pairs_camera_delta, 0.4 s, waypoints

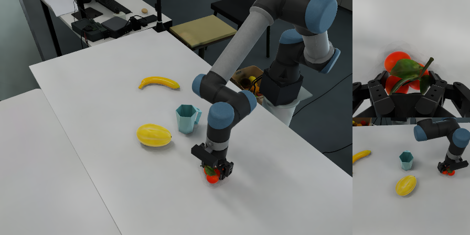R 134 193 1138, 0 72 70, -73 -47 49, 70. Camera 955, 0 -72 -70

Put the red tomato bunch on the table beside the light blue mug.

position x=-1 y=-5 z=-3 grip=-40
